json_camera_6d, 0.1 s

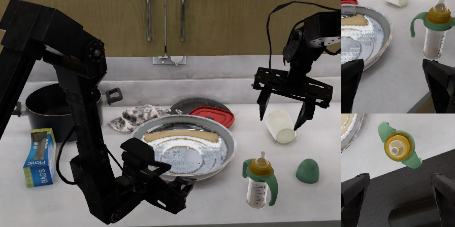R 235 13 812, -5 69 72, 93 29 -22, 65. L 19 131 809, 63 -18 76, 76 36 -55, 65. Camera 670, 0 -87 -49
{"right": {"position": [0.235, 0.013, 0.812], "rotation": [0.356, -0.662, 0.659, 0.934, 0.286, -0.216], "gripper": 0.065}, "left": {"position": [0.019, 0.131, 0.809], "rotation": [0.176, -0.916, -0.360, 0.755, 0.360, -0.547], "gripper": 0.065}}

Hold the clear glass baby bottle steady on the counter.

{"right": {"position": [0.226, 0.011, 0.824], "rotation": [0.375, -0.617, 0.692, 0.926, 0.281, -0.251], "gripper": 0.065}, "left": {"position": [0.047, 0.136, 0.817], "rotation": [0.169, -0.914, -0.369, 0.716, 0.371, -0.592], "gripper": 0.065}}
